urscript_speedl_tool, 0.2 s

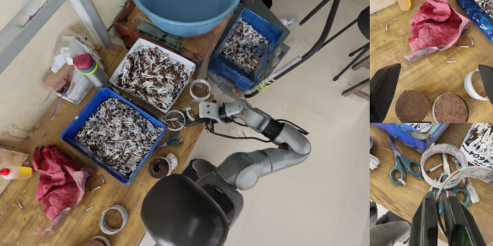R 48 698 202, -77 64 -1, -1 0 100, 7. L -356 589 -221, -31 62 72, 90 -4 43, 82. Camera 794, 1 97 26, 100 -1 0

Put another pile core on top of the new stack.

speedl(in_tool([0.096, -0.054, 0.088, 0.18, 0.19, -0.14]), a=5) # right
rq_move(255) # right
speedl(in_tool([0.000, 0.000, 0.000, 0.00, 0.00, 0.00]), a=5) # left
rq_move(0) # left
